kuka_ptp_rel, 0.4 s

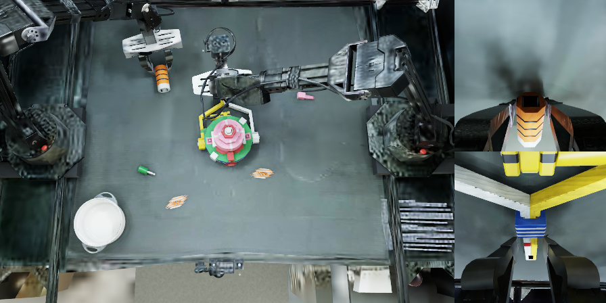R joints -10 35 -4 -33 55 95, 170 11 18, 47 5 -88, -10 99 0, 28. L joints 44 20 21 -15 56 -49, 209 181 18, -24 -8 -97, 20 -98 3, 31. Camera -264 -1 990, 24 0 -97, -1 -100 0

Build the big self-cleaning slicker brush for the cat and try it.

R: PTP_REL {A1 0.09, A2 -0.52, A3 -0.07, A4 -0.07, A5 0.44, A6 -0.09}
R: GRIP(0.0)
L: PTP_REL {A1 0.19, A2 -0.41, A3 -1.09, A4 0.41, A5 1.77, A6 -0.52}
L: GRIP(0.0)
